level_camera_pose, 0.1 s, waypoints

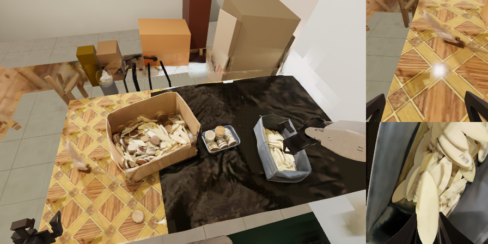R 478 739 367, 0 100 10, 91 -4 42, 24. L -515 774 95, -25 47 85, 96 1 27, 89. Base. Head -11 55. Camera 887, 1 82 57, 100 -1 0
R619685342500600510591496542024 L371694274475547585596501527089 B500500500 E500500

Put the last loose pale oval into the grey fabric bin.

R623687346501600507595497531000 L371694274475547585596501528089 B500500501
